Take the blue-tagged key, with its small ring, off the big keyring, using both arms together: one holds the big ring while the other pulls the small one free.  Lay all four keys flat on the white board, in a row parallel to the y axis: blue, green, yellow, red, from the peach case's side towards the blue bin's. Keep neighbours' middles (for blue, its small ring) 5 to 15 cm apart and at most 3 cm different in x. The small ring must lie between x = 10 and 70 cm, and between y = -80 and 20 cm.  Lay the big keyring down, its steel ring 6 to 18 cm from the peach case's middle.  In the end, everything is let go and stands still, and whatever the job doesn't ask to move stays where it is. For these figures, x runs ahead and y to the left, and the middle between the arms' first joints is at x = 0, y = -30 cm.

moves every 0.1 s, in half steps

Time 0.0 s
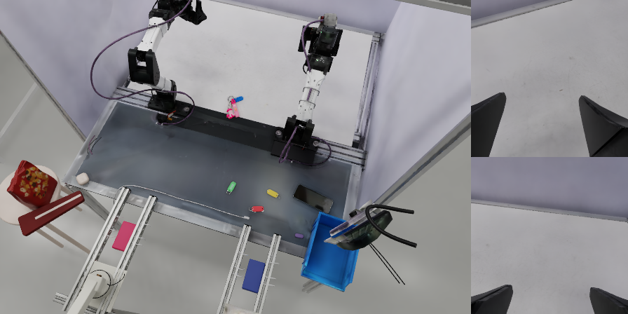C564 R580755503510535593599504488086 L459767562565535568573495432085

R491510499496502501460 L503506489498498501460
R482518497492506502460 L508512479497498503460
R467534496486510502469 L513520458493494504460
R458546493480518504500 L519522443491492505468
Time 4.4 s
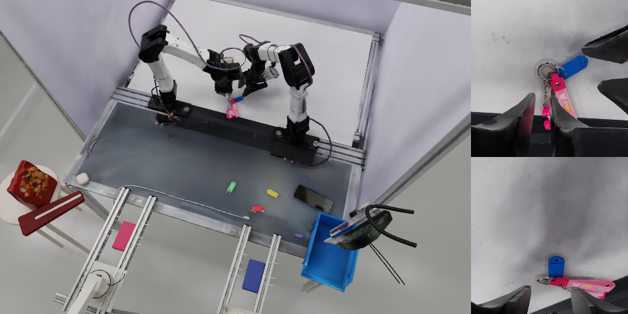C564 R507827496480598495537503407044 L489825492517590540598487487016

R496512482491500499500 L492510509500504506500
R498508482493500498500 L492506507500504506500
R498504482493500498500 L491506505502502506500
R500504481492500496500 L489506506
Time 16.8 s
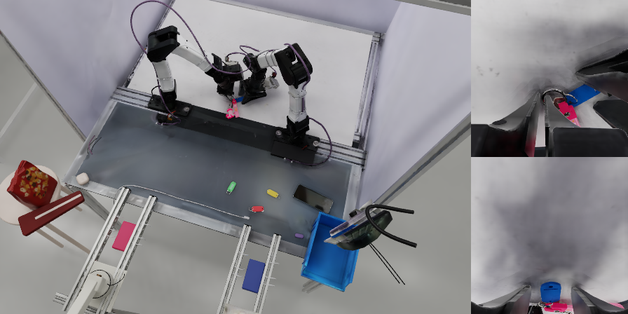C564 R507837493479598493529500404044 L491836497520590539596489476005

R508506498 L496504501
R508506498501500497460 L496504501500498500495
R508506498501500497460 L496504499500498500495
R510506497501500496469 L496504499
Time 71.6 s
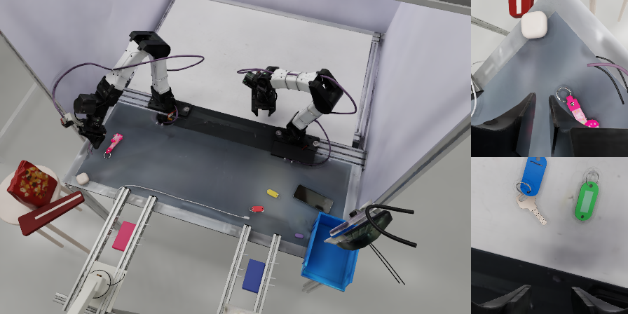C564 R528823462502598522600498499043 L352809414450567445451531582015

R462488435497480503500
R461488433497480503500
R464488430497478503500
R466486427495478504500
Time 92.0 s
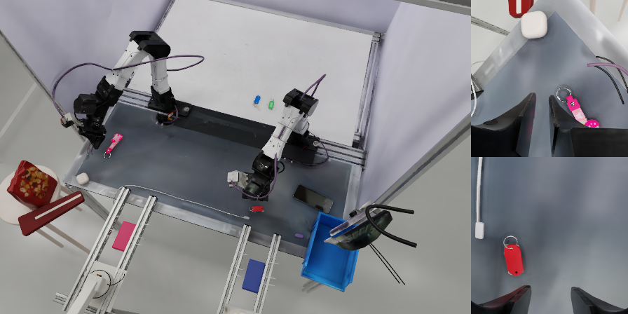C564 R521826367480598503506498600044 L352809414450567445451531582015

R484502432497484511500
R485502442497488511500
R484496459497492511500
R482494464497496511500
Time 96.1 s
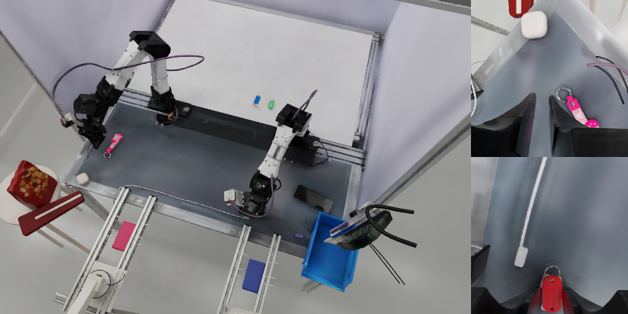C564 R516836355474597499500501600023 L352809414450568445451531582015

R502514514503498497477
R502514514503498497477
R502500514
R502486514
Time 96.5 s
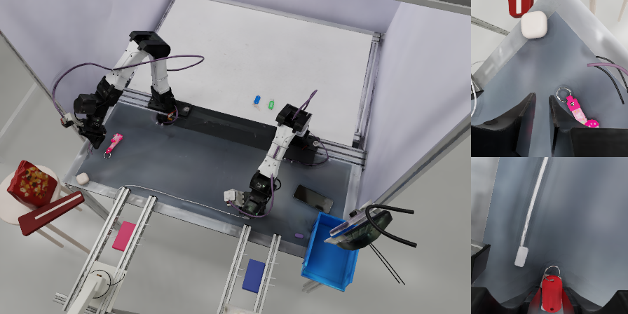C564 R516836355474597499499501600023 L352809414450568445451531582015

R502466514
R502446514
R501446510
R499450503
R498458501
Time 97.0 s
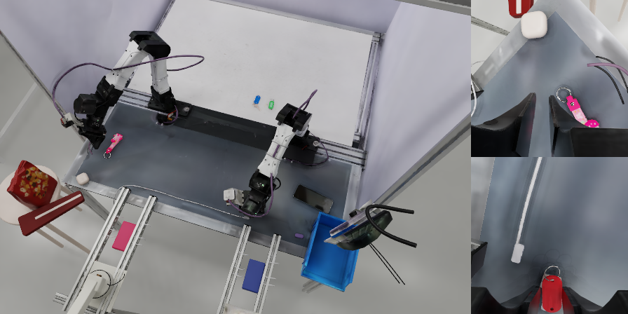C564 R516834356476597502500498600023 L352809414450568445451531582015

R500462500
R497462499
R497462497
R496466495494500502490
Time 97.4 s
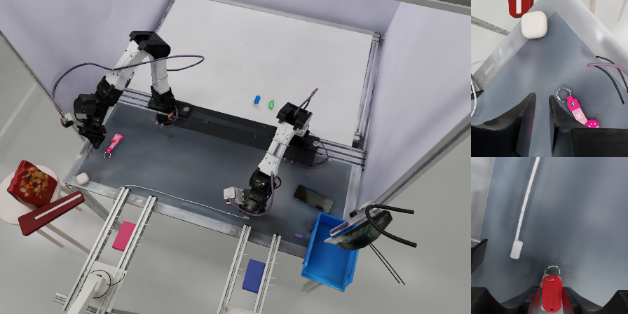C564 R516831357475597501499498600023 L352809414450568445451531582015

R497476497
R501492497
R503504501
R504508501
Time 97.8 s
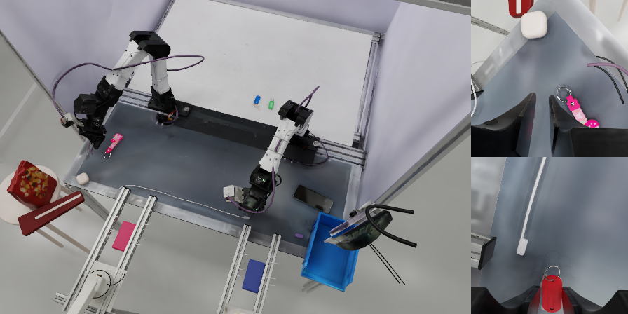C564 R516828356474597500499500600023 L352809414450568445451531582015

R502506499
R502506499
R502506499
R502506499
R502506499
R502506499
R501506502
R501506502
R501506502
R501506502
R501506502
R501506502
R501504502
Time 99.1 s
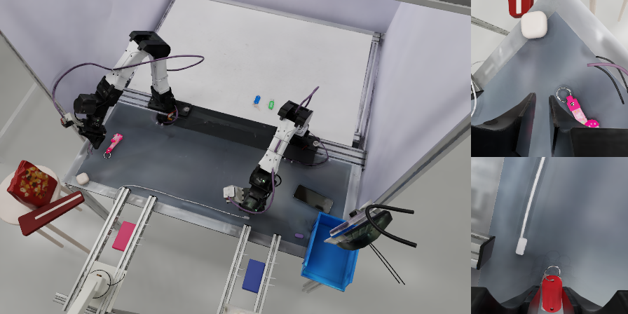C564 R516829356475597500499500600023 L352809414450568445451531582015

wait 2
R502492512
R504484524
R505476547500506500490
R509466565500510500490
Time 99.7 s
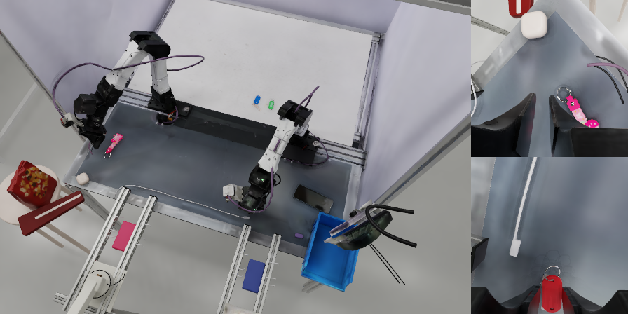C564 R516829359476597502501498600023 L352809414450568445451531582015

R510458577499514503490
R510456577497518503490
R514470580497522503490
R514482582498524501490
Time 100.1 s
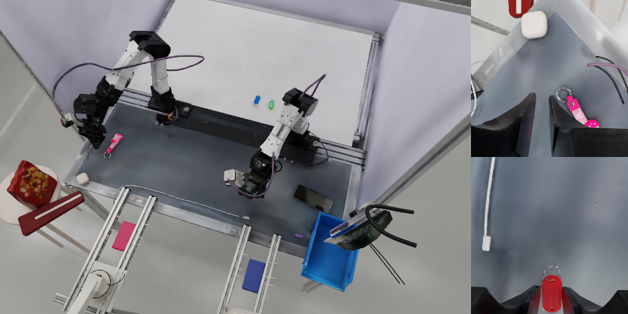C564 R517824370476597503508499600023 L352809414450568445451531582015

R515492584500528500490
R512492582499528503490
R514494580499530503490
R514494580499532503490
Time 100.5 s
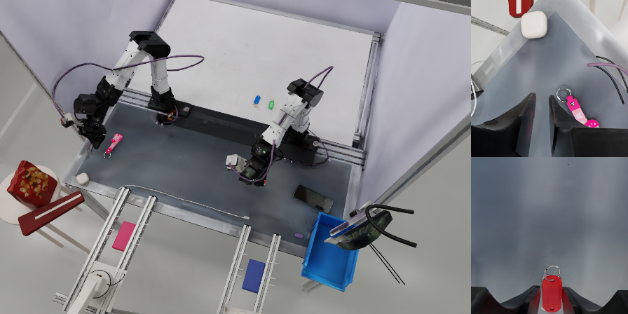C564 R519823383477597506521499598023 L352809414450568445451531582015

R511494578499532503490
R512496580499534503490
R512498582501534502490
R515498584501534502490
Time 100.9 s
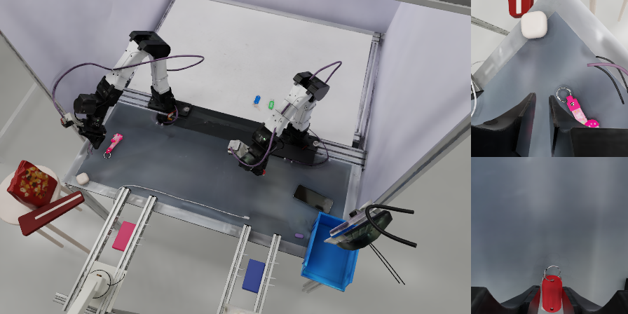C564 R519822394477597508536500593023 L352809414450568445451531582015

R515498584501534502490
R517500583503536501490
R517500583503536501490
R519502582503536501490
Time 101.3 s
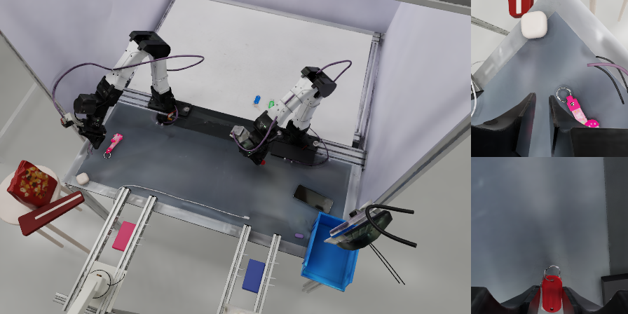C564 R520822406478597511551501586023 L352809414450568445451531582015

R519504584504536499490
R519504584504536499490
R519506582504536499490
R520506582504534499490
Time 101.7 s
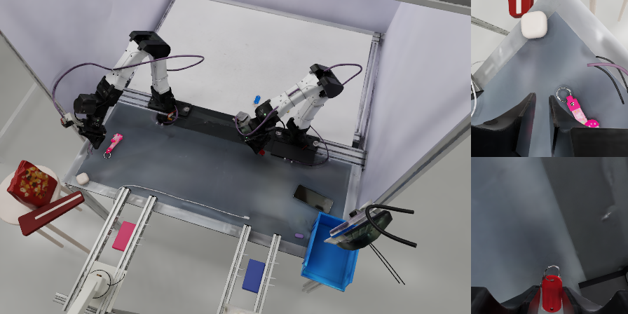C564 R521822418481597516568502574023 L352809414450568445451531582015

R522506581504532499490
R522506581503530497490
R524506580503528497490
R524508579503528495490
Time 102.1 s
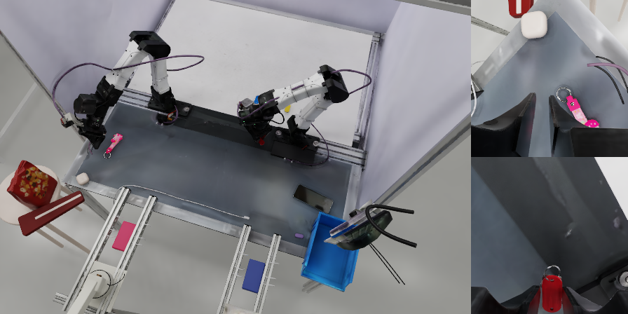C564 R522821431484597520581502558023 L352809414450568445451531582015

R524508574503526495490
R524508572501526496490
R527508569501524496490
R529508568499524498490
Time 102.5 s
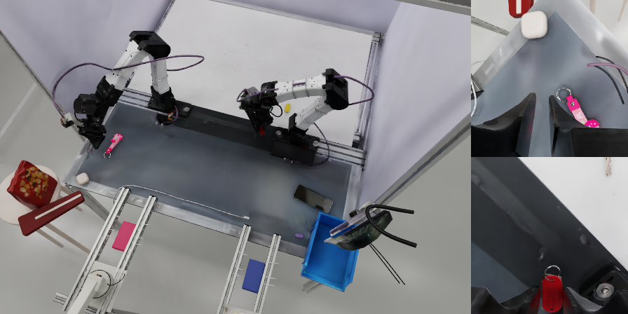C564 R524821444489597523591500542023 L352809414450568445451531582015

R534508565499524498490
R536508564499524498490
R539508561500522500490
R538508559500522500490
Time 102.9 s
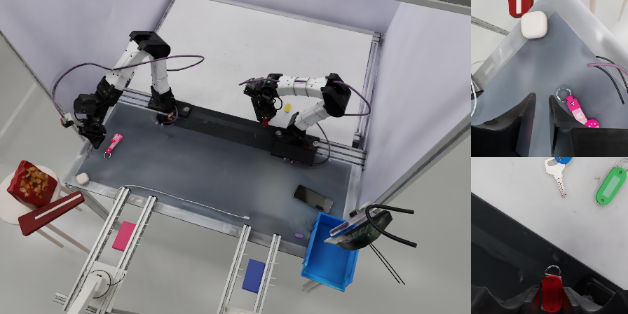C564 R530821455495597524597499525023 L352809414450568445451531582015

R541506556500522500490
R543506555503520501490
R547506552503520501490
R548506551503520503490
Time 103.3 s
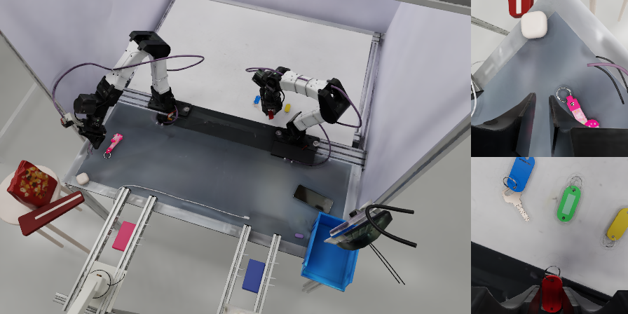C564 R538821464500597524600498508023 L352809414450568445451531582015

R553506546503520503490
R554506543503518503490
R557506538503516503490
R557506534503516503490
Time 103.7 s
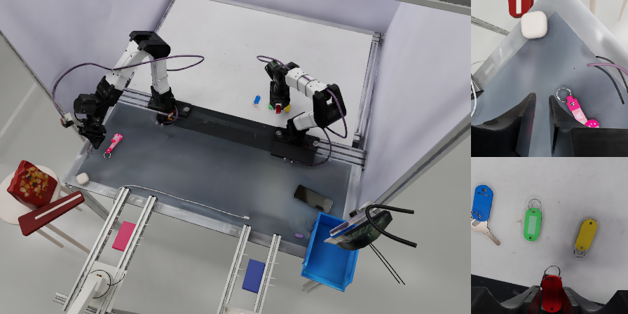C564 R547821471503597523600499492023 L352809414450568445451531582015

R562508528503514501490
R563508526503514501490
R566508521503512501490
R565510519505512503490
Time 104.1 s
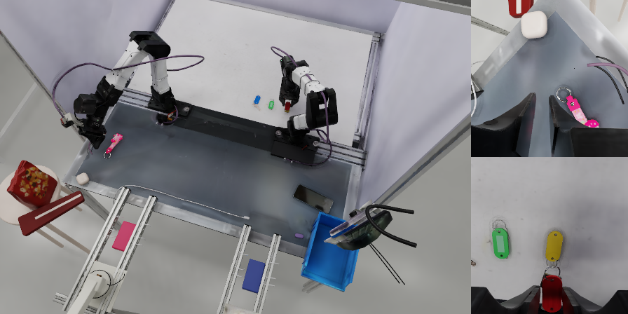C564 R559822475506597522598499478023 L352809414450568445451531582015

R565518512505508503490
R564526509505508503490
R556536505
R548538505506498500490
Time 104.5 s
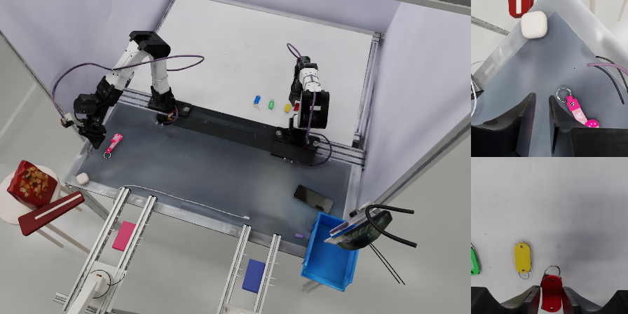C564 R570825474507598520595499469023 L352809414450568445451531582015

R533534506506494500490
R522534510506492500490
R516534511506492500490
R513534508506494500490
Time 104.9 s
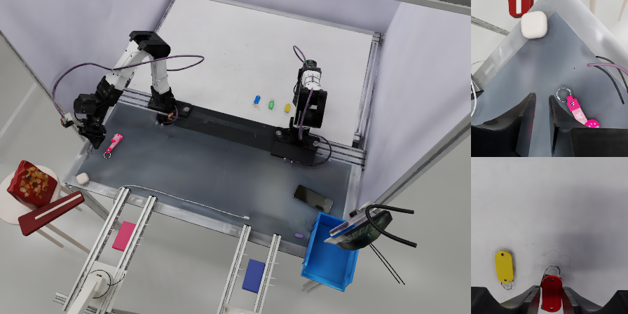C564 R574829474508598520595499470023 L352809414450568445451531582015

R511528509506494500490
R508524510508496499490
R504524511508496499490
R503526510506496500490
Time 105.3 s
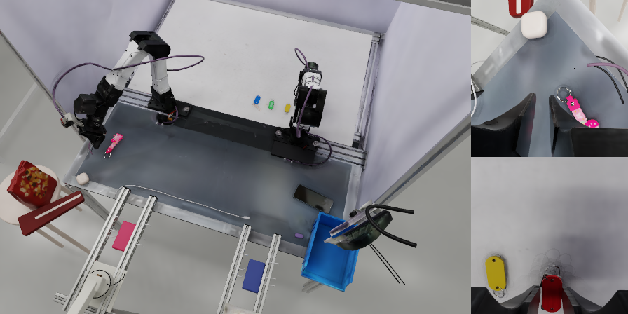C564 R575832474508598521596499470023 L352809414450568445451531582015

R502522508506498500490
R503520510506498500490
R501518508506498500490
R499514509506498500521
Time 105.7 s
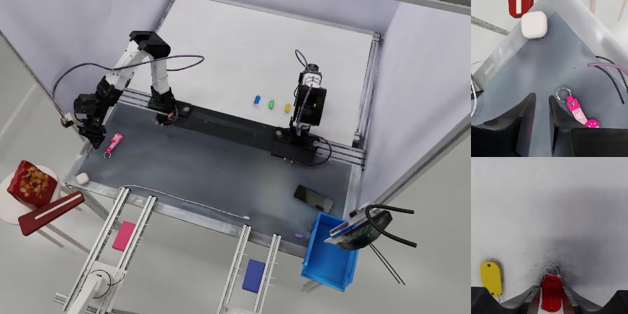C564 R576834474508597521596499471023 L352809414450568445451531582015

R498512507504498501521
R498508507504498501520
R497508505
R497508505
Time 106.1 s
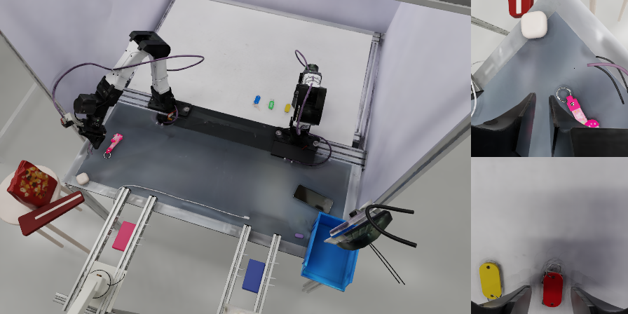C564 R576835474508597521596499471043 L352809414450568445451531582015

R497508505
R499506504
R499504503
hold
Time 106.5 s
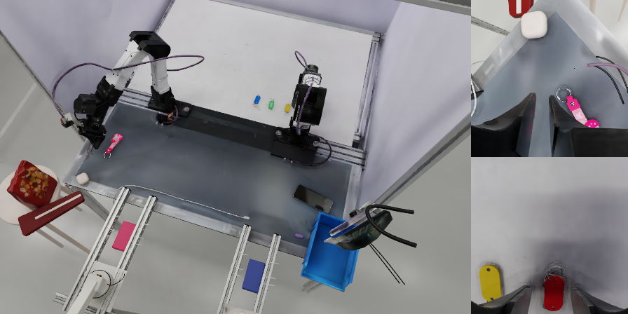C564 R575836475507597523596499471043 L352809414450568445451531582015

hold
hold
hold
R502484499
R503470501
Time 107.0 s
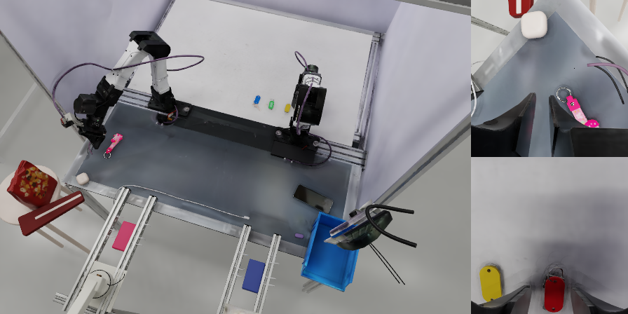C564 R575836475507597523596500471043 L352809414450568445451531582015

R501450504
R502432508
R504420511
R502420508
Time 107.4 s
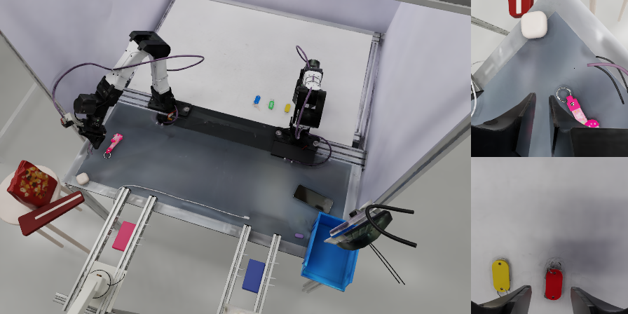C564 R576828477508596525596500472043 L352809414450568445451531582015

R499430498
R498436494
R499456492
R499470492
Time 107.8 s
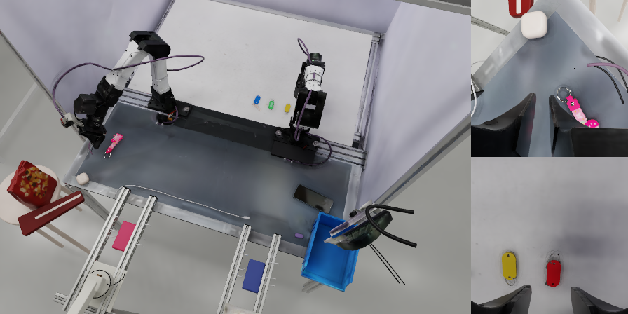C564 R576820478508597524596500472043 L352809414450568445451531582015

R499482492
R499484496
R500484500
R501484502
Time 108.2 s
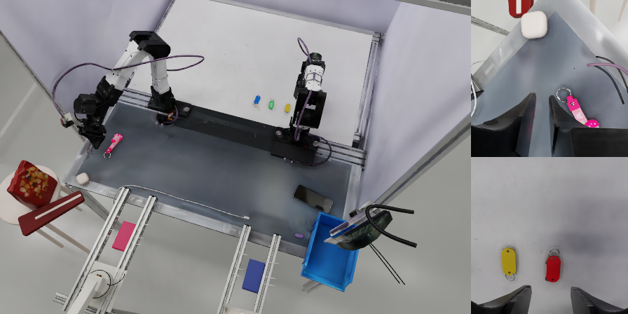C564 R576820476507597523596499472043 L352809414450568445451531582015

R501486504
R501490502
R500494500
hold
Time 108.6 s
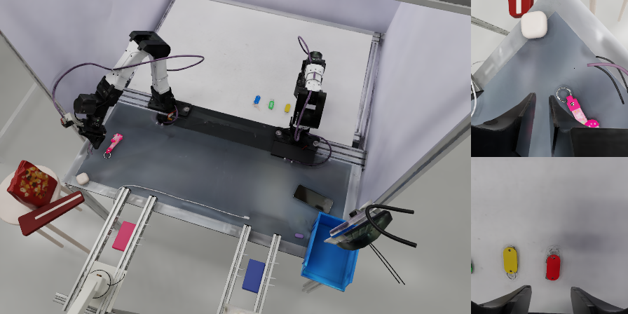C564 R576818477507597523596500472043 L352809414450568445451531582015

hold
hold
hold
hold
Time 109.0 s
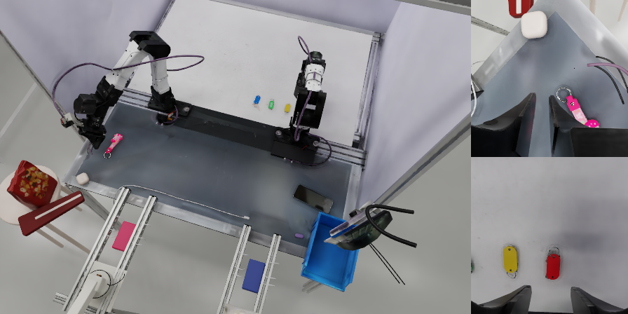C564 R576818477507597523596499472043 L352809414450568445451531582015

hold
hold
hold
hold
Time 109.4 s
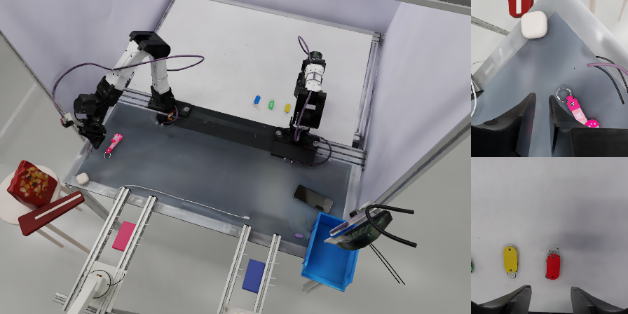C564 R576818477507597523596500472043 L352809414450568445451531582015

hold
hold
hold
hold
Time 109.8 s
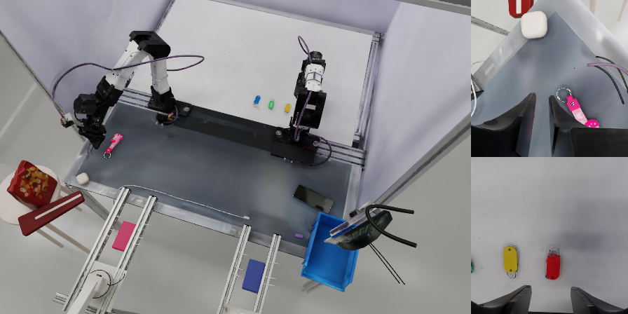C564 R576818477507597523596500472043 L352809414450568445451531582015

done
